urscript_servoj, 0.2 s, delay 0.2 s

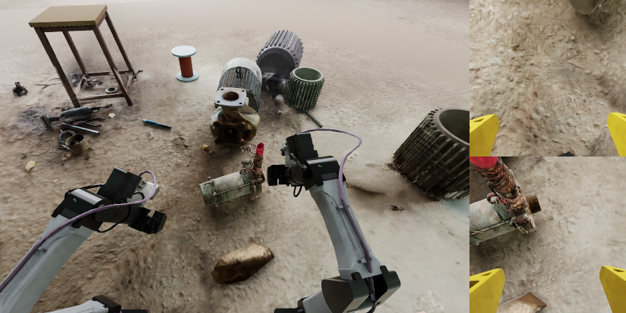R joints 11 91 106 -72 5 7, 370 -248 312, 54 2 -84, 4 -100 0, 84. L joints -22 74 82 -76 1 -2, 251 203 259, 36 -15 -92, -35 -94 2, 94. Camera -52 -59 886, 67 -2 -75, -1 -100 2
servoj([0.2001, 1.5944, 1.8457, -1.2589, 0.0812, 0.1301]) # right
rq_move(28) # right
servoj([-0.3893, 1.2908, 1.4393, -1.3181, 0.0093, -0.0388]) # left
rq_move(0) # left

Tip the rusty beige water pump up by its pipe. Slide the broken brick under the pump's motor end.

servoj([0.3023, 1.7433, 2.0091, -1.2146, 0.1613, 0.2104]) # right
rq_move(41) # right
servoj([-0.5683, 1.3726, 1.3958, -1.2448, -0.0118, -0.1163]) # left
